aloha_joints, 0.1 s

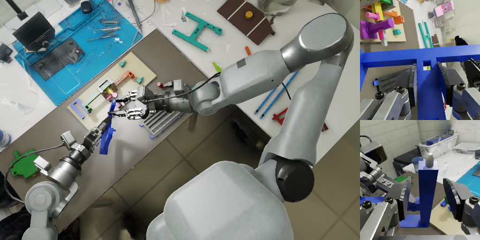R joints -124 -40 68 127 100 28 6, 445 63 222, 51 84 -17, 82 -54 -19, 42. L joints 60 -18 -20 -124 -148 31 -15, 426 97 181, 43 -84 -34, -4 -39 92, 24. Camera 98 34 1074, 22 -14 -96, -55 -84 0
[1.049, -0.310, -0.355, -2.161, -2.580, 0.544, -0.257, 0.24, -2.172, -0.702, 1.195, 2.222, 1.737, 0.483, 0.104, 0.42]

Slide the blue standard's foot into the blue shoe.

[1.049, -0.310, -0.355, -2.161, -2.580, 0.544, -0.257, 0.00, -2.172, -0.702, 1.195, 2.221, 1.737, 0.483, 0.104, 0.00]
